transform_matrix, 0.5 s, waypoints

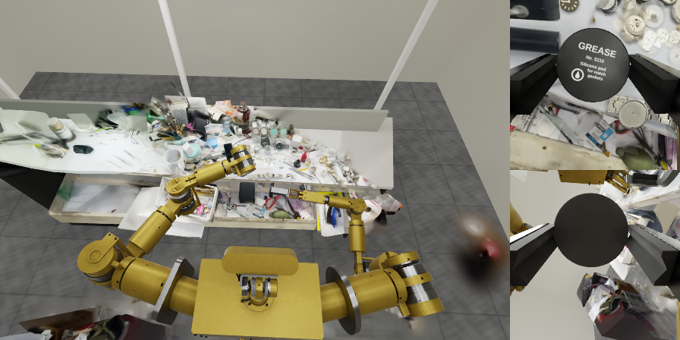R 433 -53 313, 16 99 -2, 38 -8 -92, 67. L 607 101 199, 35 3 -94, 36 -93 11, 68. Camera -154 2 1414, 53 2 -85, 4 -100 0
right matrix: 0.911 0.379 0.161 0.433 -0.141 -0.081 0.987 -0.053 0.387 -0.922 -0.020 0.313; gripper: 0.067
left matrix: 0.865 0.358 0.352 0.607 0.373 -0.928 0.026 0.101 0.336 0.108 -0.936 0.199; gripper: 0.068

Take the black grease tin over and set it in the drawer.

right gripper: 0.026
left matrix: 0.872 0.350 0.341 0.603 0.365 -0.931 0.022 0.098 0.325 0.106 -0.940 0.196; gripper: 0.079
